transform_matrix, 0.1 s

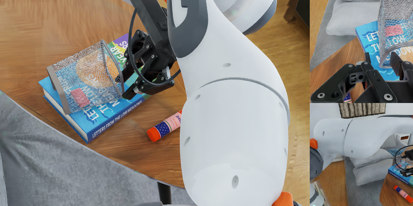R 531 -426 100, 29 63 -72, 91 -41 1, 37. Camera 119 -84 760, 42 -43 -80, -71 -70 0
matrix: 0.284 0.913 0.293 0.531 0.657 -0.408 0.634 -0.426 0.698 0.012 -0.716 0.100; gripper: 0.037

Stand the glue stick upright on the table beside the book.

matrix: 0.298 0.930 0.215 0.514 0.775 -0.367 0.514 -0.448 0.557 0.014 -0.830 0.115; gripper: 0.045
